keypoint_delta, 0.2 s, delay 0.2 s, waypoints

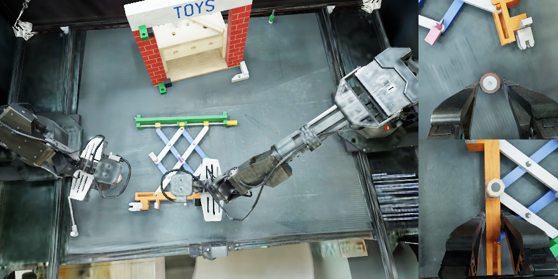R -47 796 110, -50 87 -1, -2 0 100, 19. L -264 768 152, 39 92 -7, -22 2 -97, 29. Camera 818, -1 95 32, 100 1 0

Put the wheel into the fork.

R499500499501500509501500494 L502501468517494514508494495
